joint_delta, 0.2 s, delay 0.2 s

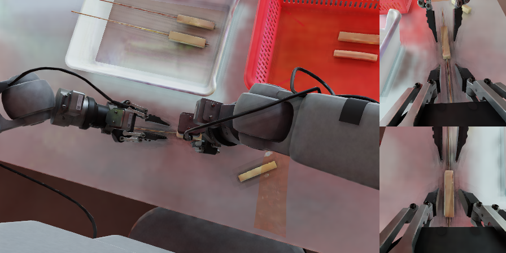R joints 3 51 -82 106 43 -27 -15, 277 54 20, -5 53 -85, 100 10 0, 39. L joints 33 -20 49 -103 -27 -4 30, 271 129 16, 7 -70 -71, -100 -9 0, 25. Camera 184 -164 845, 13 27 -95, 24 -94 -24

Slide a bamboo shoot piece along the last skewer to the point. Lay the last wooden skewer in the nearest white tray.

R517508471491515516511467 L504497502508500496496475
